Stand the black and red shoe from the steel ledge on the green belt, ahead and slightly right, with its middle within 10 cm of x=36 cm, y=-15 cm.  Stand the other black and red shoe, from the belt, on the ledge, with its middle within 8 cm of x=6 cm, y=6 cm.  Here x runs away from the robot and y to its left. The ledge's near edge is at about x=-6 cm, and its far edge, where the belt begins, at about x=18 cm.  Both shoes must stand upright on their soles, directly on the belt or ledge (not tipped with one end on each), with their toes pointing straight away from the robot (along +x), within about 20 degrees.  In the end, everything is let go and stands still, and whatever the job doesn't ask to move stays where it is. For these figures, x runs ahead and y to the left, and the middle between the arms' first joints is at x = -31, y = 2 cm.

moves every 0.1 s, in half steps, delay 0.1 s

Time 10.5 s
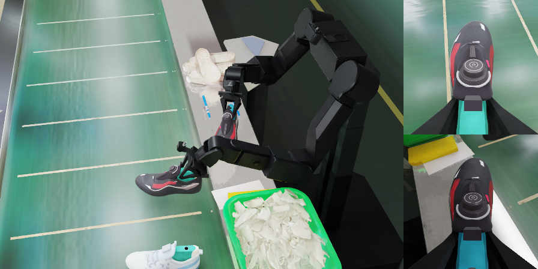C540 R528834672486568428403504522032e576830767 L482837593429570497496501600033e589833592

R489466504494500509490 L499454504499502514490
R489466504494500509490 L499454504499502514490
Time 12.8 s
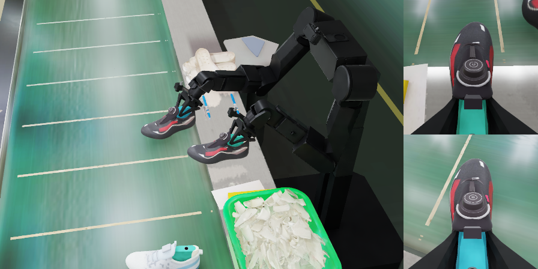C540 R475840687436570469456500590032e565832747 L529836640431571483481505598033e620850625

R421470512496528509490 L556474551508496512490
R425470509495524507490 L553480544506496509490
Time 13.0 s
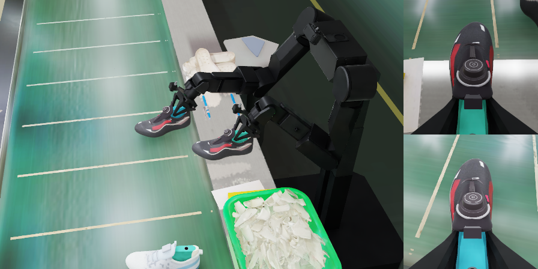C540 R469842689433570476465499594032e562831744 L533836645431570482480505598033e624850629

R440488507497518506490 L537492531508498510490
R450500507497514508490 L521498516508498510490e527500499
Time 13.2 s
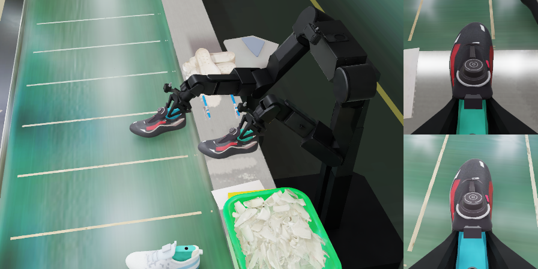C540 R464844689432571481472500596032e560831741 L538839649432571482480505598033e629850633

R460506507497512506490 L517504507505498505490e516502489
R467492504499508506490 L511504506
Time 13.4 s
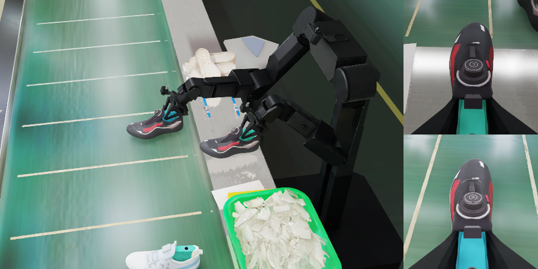C540 R462848690432572483476500597032e559830739 L540839651431570483478501598033e631850634

R471480501497504508490 L508512499
R476480500497502508490 L506516501502500500490
